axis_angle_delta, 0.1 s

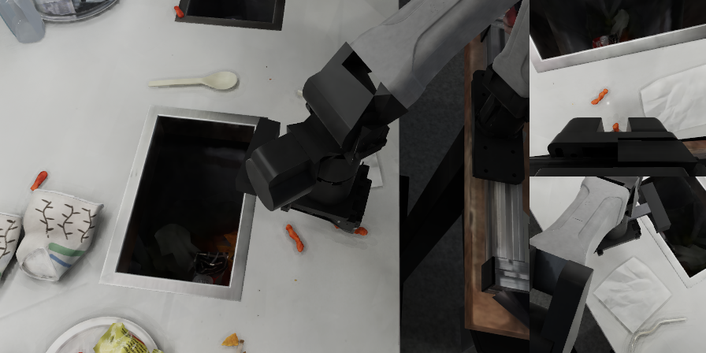R 207 220 31, 1 2 -100, -13 -99 -2, 8. Camera 273 495 650, 8 -46 -88, -98 -18 0

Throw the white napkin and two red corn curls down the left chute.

position: 7.4 0.6 2.2; rotation: 0.35 -0.43 -0.83 7.9; gripper: 0.7
